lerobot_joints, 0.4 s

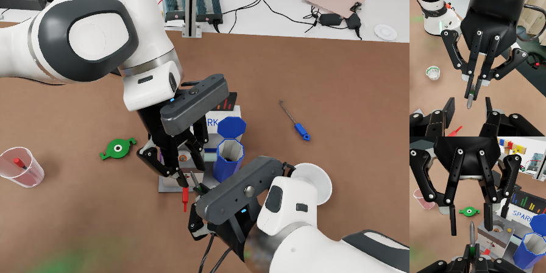R joints 23 -37 52 -152 -4 165 46, 184 -22 339, 60 45 -67, 60 -80 0, 10. L joints 2 3 -57 -112 -39 108 88, 209 -2 365, -52 -39 -76, -74 65 17, 46. Camera 12 5 848, 49 -5 -87, 1 -100 7
{"right_j1.pos": 23.5, "right_j2.pos": -37.2, "right_j3.pos": 52.4, "right_j4.pos": -151.6, "right_j5.pos": -3.8, "right_j6.pos": 165.1, "right_j7.pos": 46.5, "right_grip.pos": 11, "left_j1.pos": 1.9, "left_j2.pos": 2.9, "left_j3.pos": -57.3, "left_j4.pos": -111.6, "left_j5.pos": -38.9, "left_j6.pos": 108.5, "left_j7.pos": 88.2, "left_grip.pos": 52}

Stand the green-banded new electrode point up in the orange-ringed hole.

{"right_j1.pos": 23.5, "right_j2.pos": -37.2, "right_j3.pos": 52.4, "right_j4.pos": -151.6, "right_j5.pos": -3.8, "right_j6.pos": 165.1, "right_j7.pos": 46.5, "right_grip.pos": 0, "left_j1.pos": 1.9, "left_j2.pos": 2.9, "left_j3.pos": -57.3, "left_j4.pos": -111.6, "left_j5.pos": -38.9, "left_j6.pos": 108.5, "left_j7.pos": 88.2, "left_grip.pos": 0}
